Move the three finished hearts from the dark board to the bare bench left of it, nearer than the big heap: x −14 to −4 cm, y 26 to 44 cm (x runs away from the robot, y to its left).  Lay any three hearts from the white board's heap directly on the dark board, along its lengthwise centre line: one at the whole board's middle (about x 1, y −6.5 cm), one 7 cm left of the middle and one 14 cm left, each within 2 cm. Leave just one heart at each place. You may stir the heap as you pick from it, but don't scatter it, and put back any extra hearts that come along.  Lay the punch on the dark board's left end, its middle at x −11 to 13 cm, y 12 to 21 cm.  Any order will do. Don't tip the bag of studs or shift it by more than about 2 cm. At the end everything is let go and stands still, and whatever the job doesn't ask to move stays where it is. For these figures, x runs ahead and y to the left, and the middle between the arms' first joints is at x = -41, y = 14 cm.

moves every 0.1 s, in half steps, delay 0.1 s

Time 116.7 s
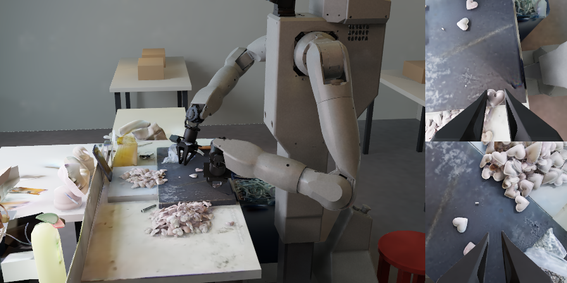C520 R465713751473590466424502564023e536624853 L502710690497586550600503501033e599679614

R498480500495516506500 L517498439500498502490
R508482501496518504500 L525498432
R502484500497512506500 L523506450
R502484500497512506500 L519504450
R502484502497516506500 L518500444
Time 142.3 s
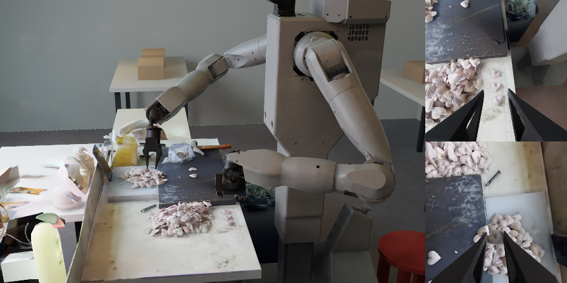C520 R438703715496588452400496501030e504628825 L512704656495581559600504503045e619665596

R588518505501520492500e554534536
R586512501499522494500
R588510503499522494500
R582506503499522494500
R584508503499522492500
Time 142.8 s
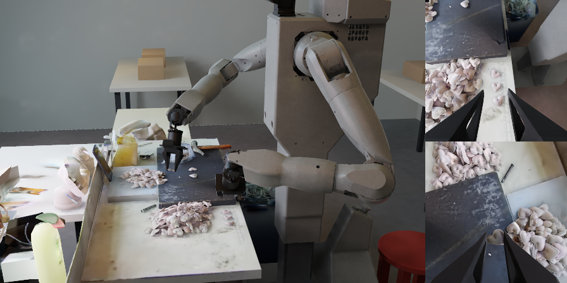C520 R457705715489588454402499521030e516635832 L512704656495581559600504503045e619665596

R586512503499520492500
R584522501499520492500e542518521
R574528502499518494500e535512516
R558522502501514494500
R530518501500508498500
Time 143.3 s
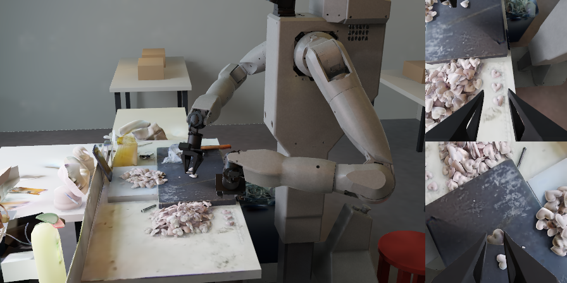C520 R474709715486588455407504537030e526640837 L512704656495581559600504503045e619665596

R522528500
R514530501e488488501
R506524503e482482502
R500512502
R482500500
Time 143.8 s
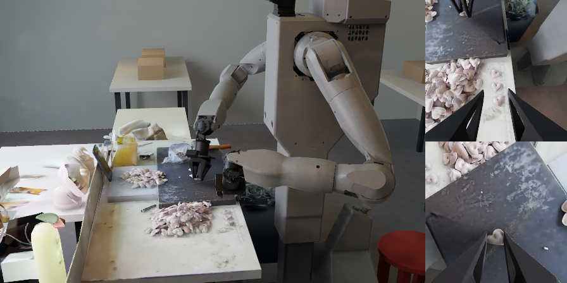C520 R482716715487589456408506539030e527640837 L512704656495581559600504503045e619665596

R490508501
R498516502e484486500
R500518502e480482500
R496506500
R482492496
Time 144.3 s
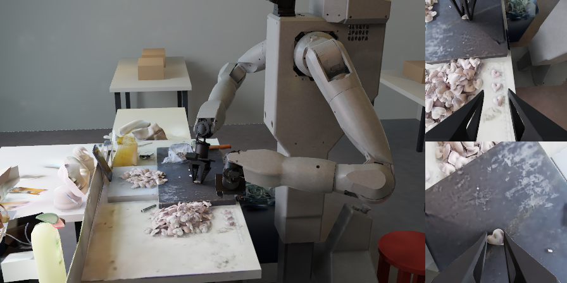C520 R482719716486589457408505539030e525639837 L512704656495581559600504503045e619665596

R490494497
hold
hold
hold
R500500498500500500517
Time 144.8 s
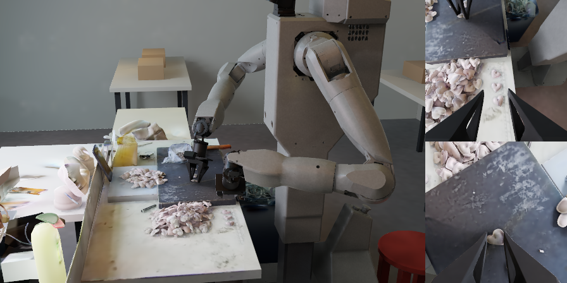C520 R479718716485589456408504540030e524638837 L512704656495581559600504503045e619665596

R500500498500500500517
R500500498500500500512
R500500500
hold
hold
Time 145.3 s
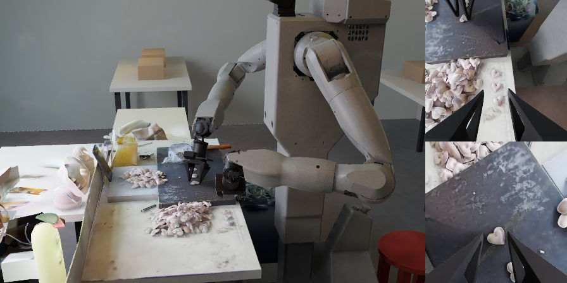C520 R479718716485588456408504540045e524638837 L512704656495581559600504503045e619665596

R500476500
R500450500
R485430488502506498500
R464420478504514500500
R454448459504514500500e450492464
R458480443502510498500e437496447
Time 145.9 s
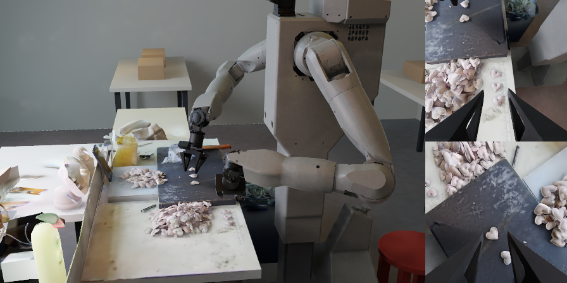C520 R474705714481590460412503547045e522637835 L512704656495581559600504503045e619665596

R455492435503508494500e433500434
R452488457502506502500
R458490459502506500500
R454498457504510498500e451494447
R449506446506512497500e443490434
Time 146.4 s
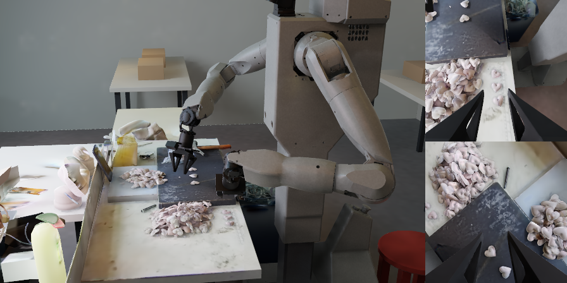C520 R464703703481591463416504554045e510637824 L512704656495581559600504503045e619665596

R463494452
R451482450500506502500
R449494454502510500500e454482445
R443504454506512499500e449476434
R464496458504506498500
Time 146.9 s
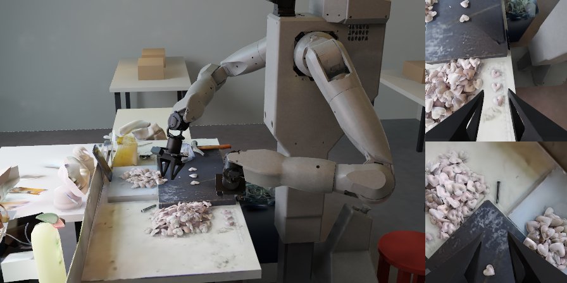C520 R453705693480593469421504561045e500636811 L512704656495581559600504503045e619665596

R455484449500506500500
R457496453500508498500e460474441
R452508461504510498500e458468441
R471498471
R471494471500504502500
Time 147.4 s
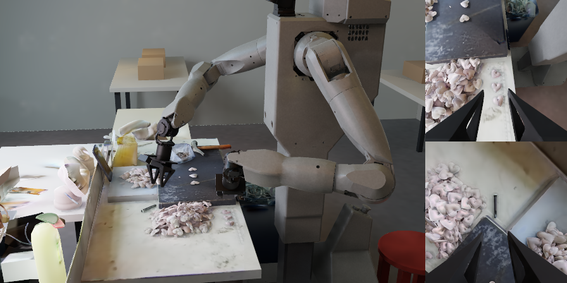C520 R444706683481594473425504566045e491631798 L512704656495581559600504503045e619665596

R482512478
R483524486e487490474
R493526487500502498500e486488476
R495512487
R491502487
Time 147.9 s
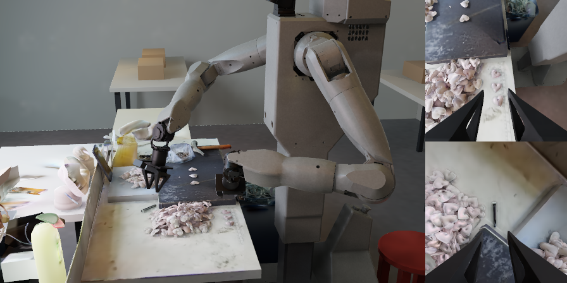C520 R441710680480595474427504568045e488630792 L512704656495581559600504503045e619665596

R491504491
R496514496
R496514496
R498516496
R500514496
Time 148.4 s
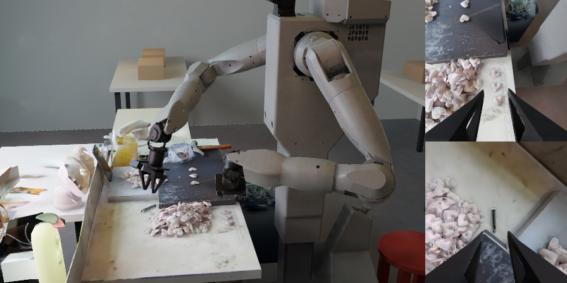C520 R438710677479594473427504569045e487630789 L512704656495581559600504503045e619665596

R504508498
R504504498
hold
hold
R501518494500498502485
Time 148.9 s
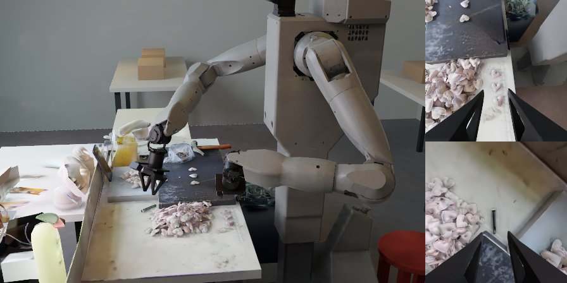C520 R438712677480594473427504569045e488630788 L512704656495581559600504503045e619665596

R501534488500498502485
R503546486502498500492
R505546487502496498500
R501536486
R495526489e510524483
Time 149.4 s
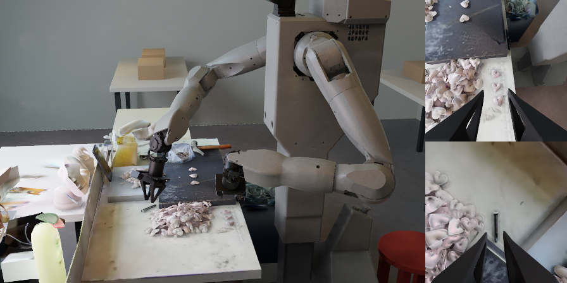C520 R438720675480594473426503567029e488633785 L512704656495581559600504503045e619665596

R497520492e511524487
R502522496
R506524497
R500514498
R498512498
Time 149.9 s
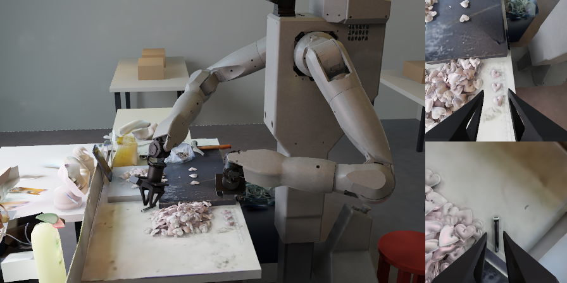C520 R437724673479594473426503567029e490637782 L512704656495581559600504503045e619665596

R498512496
R496514498
R502510496
R502504498e506510499
hold
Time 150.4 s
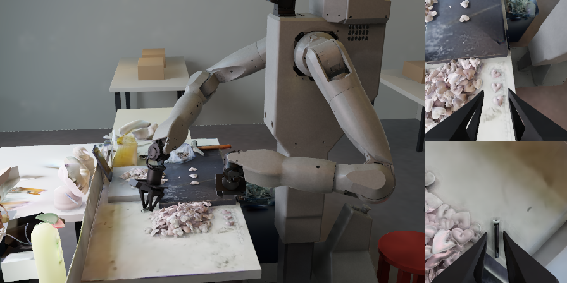C520 R437726672479594473426503567029e490637780 L512704656495581559600504503045e619665596

R504504502
R502504504
hold
hold
R500500502500498500471
R500500500500500500471
